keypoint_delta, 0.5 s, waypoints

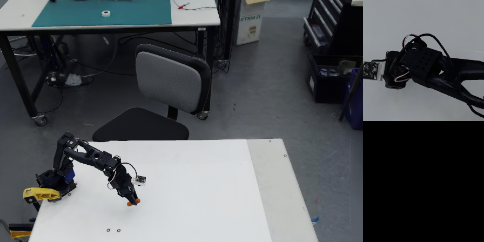R -154 895 606, 36 92 -17, -3 20 98, 14. Camera 949, 0 67 74, 100 1 0

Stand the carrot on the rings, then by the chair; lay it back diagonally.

R489498433436522530439513503
